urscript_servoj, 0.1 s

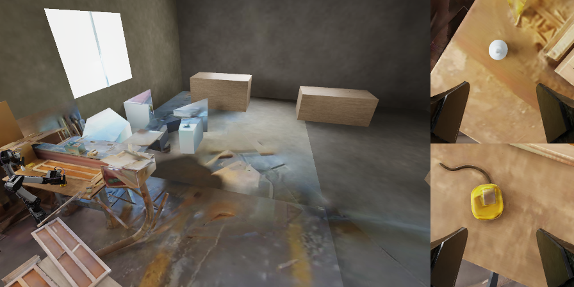R joints 20 72 30 5 -18 -11, 292 -76 74, 60 55 -58, 65 -76 -3, 87. L joints 74 99 69 -25 10 15, 136 624 89, 33 50 -80, 83 -56 0, 86. Camera -186 -2428 1556, 71 50 -50, 58 -82 0
servoj([0.3421, 1.2584, 0.5206, 0.0827, -0.3186, -0.1958]) # right
rq_move(1) # right
servoj([1.2901, 1.7278, 1.2108, -0.4381, 0.1817, 0.2547]) # left
rq_move(2) # left

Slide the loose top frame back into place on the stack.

servoj([0.2408, 1.1222, 0.4774, 0.0588, -0.2786, -0.1716]) # right
rq_move(0) # right
servoj([1.2241, 1.6275, 1.1341, -0.4906, 0.1899, 0.2820]) # left
rq_move(0) # left
